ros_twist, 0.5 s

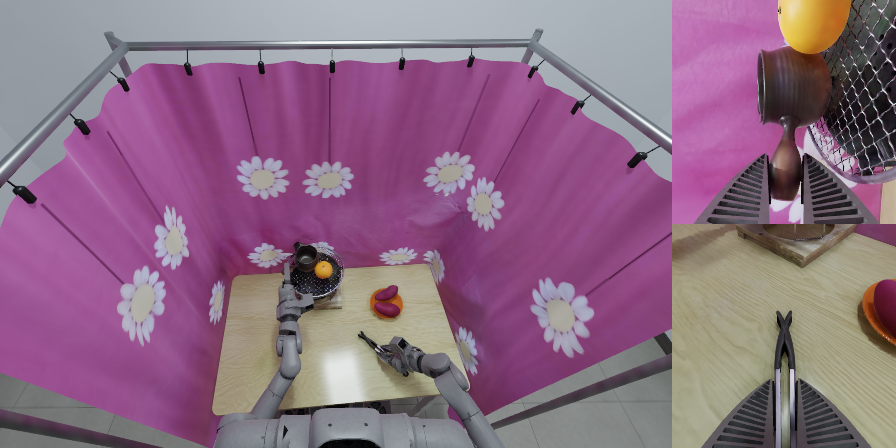R 359 -184 23, 42 45 -79, 74 -67 1, 23. L 623 211 235, 98 14 -14, -15 3 -99, 35. Camera -65 32 1307, 66 -2 -75, -1 -100 2

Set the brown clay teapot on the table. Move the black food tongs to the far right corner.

right_twist: {linear: {x: 0.000, y: -0.001, z: 0.046}, angular: {x: 0.00, y: 0.00, z: -0.01}}
right_gripper: {position: 0.000}
left_twist: {linear: {x: -0.076, y: 0.022, z: 0.085}, angular: {x: -0.01, y: 0.03, z: -0.06}}
left_gripper: {position: 0.000}
